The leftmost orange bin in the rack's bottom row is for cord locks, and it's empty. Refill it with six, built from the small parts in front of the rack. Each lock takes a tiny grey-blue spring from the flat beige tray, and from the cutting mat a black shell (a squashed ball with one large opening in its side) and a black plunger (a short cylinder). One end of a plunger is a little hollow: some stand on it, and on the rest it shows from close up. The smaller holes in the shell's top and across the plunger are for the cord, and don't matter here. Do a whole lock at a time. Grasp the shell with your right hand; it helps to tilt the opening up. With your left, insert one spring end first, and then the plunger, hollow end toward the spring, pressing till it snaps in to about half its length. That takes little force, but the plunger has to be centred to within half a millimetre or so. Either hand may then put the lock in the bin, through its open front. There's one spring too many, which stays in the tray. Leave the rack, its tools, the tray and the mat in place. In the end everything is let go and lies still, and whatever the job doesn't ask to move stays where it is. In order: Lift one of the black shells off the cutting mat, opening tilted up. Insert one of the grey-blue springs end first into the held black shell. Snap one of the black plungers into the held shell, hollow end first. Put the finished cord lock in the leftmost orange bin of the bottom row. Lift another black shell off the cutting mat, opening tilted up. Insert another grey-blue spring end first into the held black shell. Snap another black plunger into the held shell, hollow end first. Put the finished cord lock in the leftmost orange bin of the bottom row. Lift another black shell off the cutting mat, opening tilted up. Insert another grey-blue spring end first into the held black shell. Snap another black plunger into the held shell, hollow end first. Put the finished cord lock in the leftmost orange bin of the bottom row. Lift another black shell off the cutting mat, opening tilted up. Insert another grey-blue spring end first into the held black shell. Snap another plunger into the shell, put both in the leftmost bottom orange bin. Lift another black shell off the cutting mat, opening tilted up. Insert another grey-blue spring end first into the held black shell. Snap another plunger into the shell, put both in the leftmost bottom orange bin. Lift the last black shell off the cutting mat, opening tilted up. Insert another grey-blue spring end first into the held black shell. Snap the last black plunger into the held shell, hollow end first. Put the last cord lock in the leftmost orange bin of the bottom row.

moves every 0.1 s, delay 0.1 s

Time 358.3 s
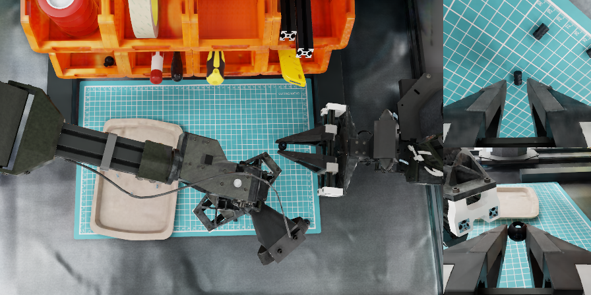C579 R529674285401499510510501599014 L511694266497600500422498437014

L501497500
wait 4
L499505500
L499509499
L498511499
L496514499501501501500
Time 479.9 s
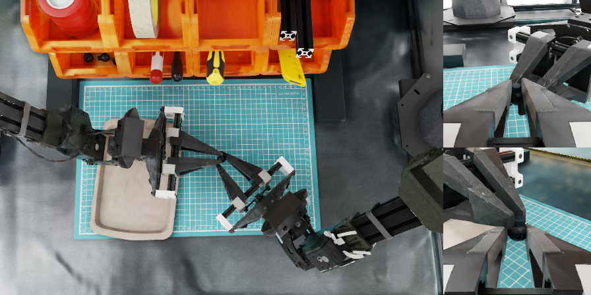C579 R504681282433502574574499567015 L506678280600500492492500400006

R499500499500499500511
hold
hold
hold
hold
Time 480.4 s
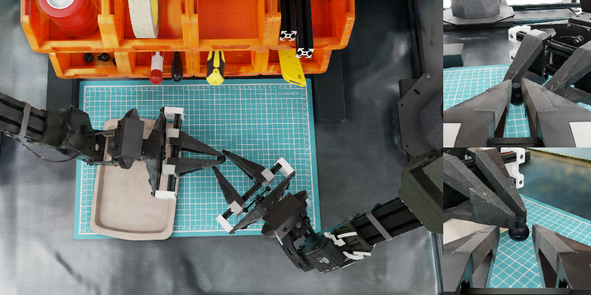C579 R504681281433502574574499567026 L506678280600501491491500400006

L500499501
R501500498496493500500 L488492495495504505495
R503500496492486500500 L476486489490507511495
R506498496488483499500 L474479491487507514495
R508498497486483498500 L476478492487507514495
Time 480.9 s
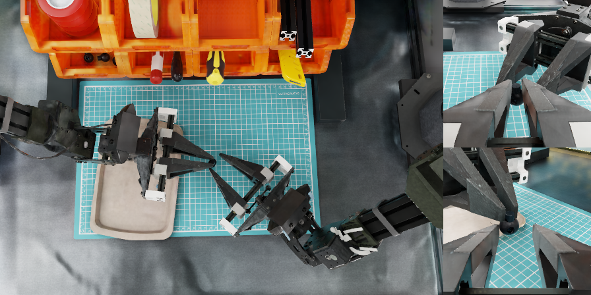C579 R503682280426504567567502574027 L502678279599508488488493401006

R508500497485484497500 L479482498487505516495
R508500497484485497500 L482483503488502517495
R509500498483487496500 L481483505490500518495
R509500499483488496500 L480482504492499518495
R509501499483489495500 L479483506494496518495
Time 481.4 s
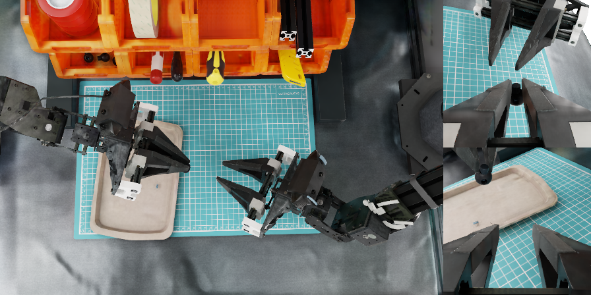C579 R506681276411520540544523587027 L491672276591534477490465407006

R509502499482489494500 L478482507496494519495
R510502498482490493500 L476483507500491518495
R510501498482491493500 L477481508504489516495
R510500500481492493500 L479478504504487514495
R510500502481493492500 L480477504503485514495
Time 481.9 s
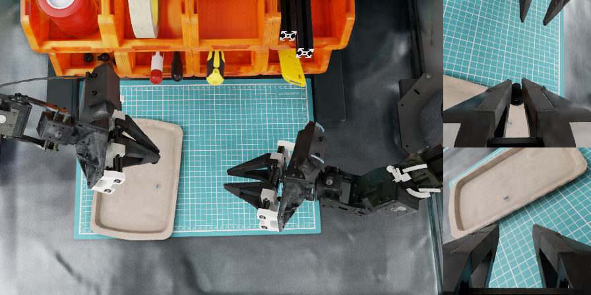C579 R508680272407534515531546583027 L479668280579560488515462409006

R510499504481494490500 L482477506507484511495
R511498504481495489500 L483476507509483509495
R512498504482495488500 L484477510511483505495
R512498503483495487500 L485478512511482503495
R513497504486496484500 L487479517512481500495
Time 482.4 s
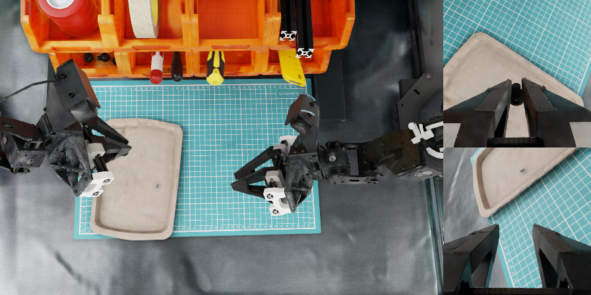C579 R511678271412547493530567568027 L468662283566574514546475415006

R515496504488496481500 L489480520512481498495
R515494502493498479505 L490481523513481497495
R512490503499499479505 L491481523513481496495
R512489501502500478505 L492482522515482495495
R513489500503501477500 L492484521515483494495
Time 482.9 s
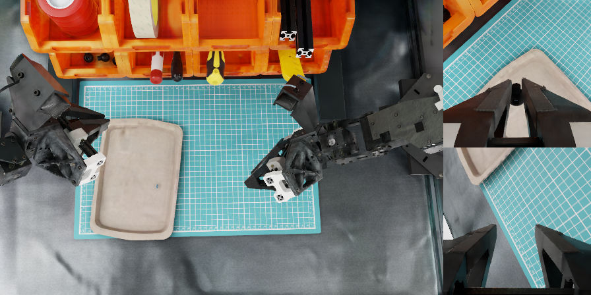C579 R518675272430569481547564561032 L461657293556569546571489430006

R512489503511502480500 L492485520516484494495
R510488502515503483500 L492486519517484493495
R509489499518504487500 L493487520518485494495
R509490498520504490500 L494489521518485494495
R508493499521505493500 L497492525518484496495
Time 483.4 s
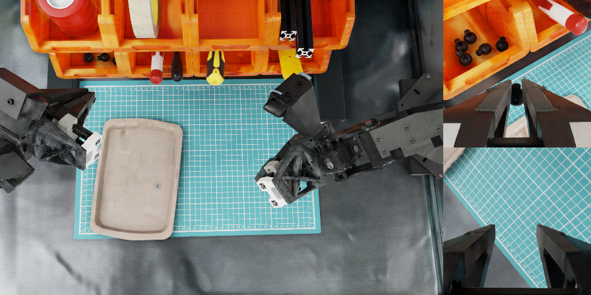C579 R523670273450586499565538566034 L456652302546550573586496449006

R508495500522505496500 L500494527517483497495
R507496500523505498500 L503494531516481497495
R506496499523505500500 L505493532515481496495
R505499499515504500500 L505493521511488497495
R504499500513503501500 L505501513507493498495
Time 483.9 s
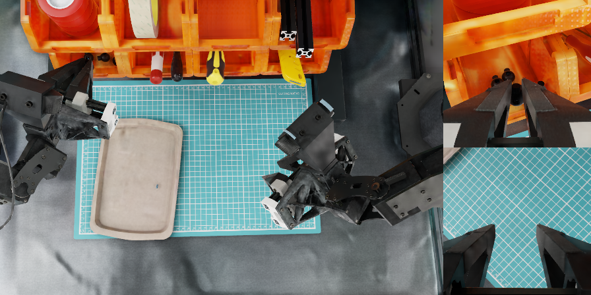C579 R525667274453584528571517568034 L455651313527532591596502471006

R503499501512503502500 L506508508504497498495
R504499500512503502500 L506510508503497498495
R504500498510502501500 L505508507503498498495
R505500499514503504505 L503504505
R505499500518504506505 L502500503
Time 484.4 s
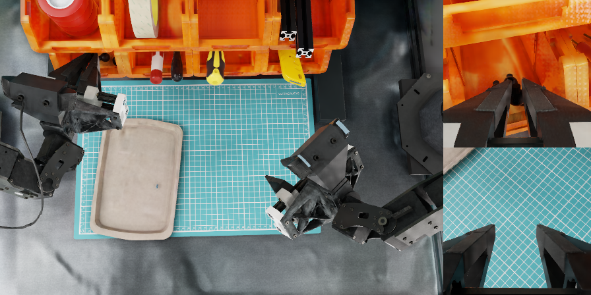C579 R526665274450574545573509567035 L456655317520526594598501479006

R506498500520503508500 L502498502
R506497501521502510500 L502498502
R507497502521501511500 L501498502
R508498502522501511500 L501498502
R509498503522500511500 L501498502
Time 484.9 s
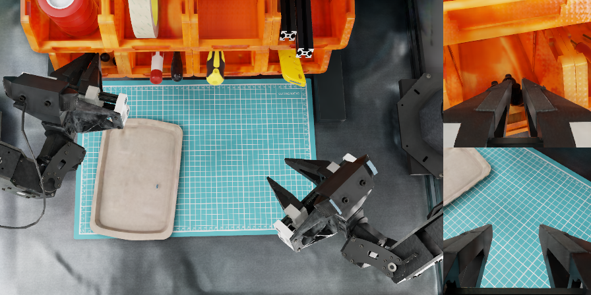C579 R527662274441550563574504567038 L456655317521525594598501478006

R509498504521500512500
R507500503515500507500
R506502504509501502500
R505502504505501500500
R506503504503502499500
